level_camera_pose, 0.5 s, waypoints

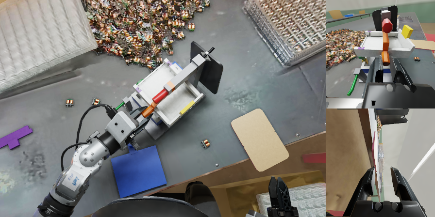R 287 695 14, -9 -4 100, 2 -100 -4, 34. L -39 613 171, 69 26 67, 68 10 -73, 16. Camera 718, 0 96 28, 100 0 0
R572674253491496600502400496034 L490653293569526567568510427016

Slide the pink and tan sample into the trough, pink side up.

R573677256491501600500400501034 L490653293569526568568510427000
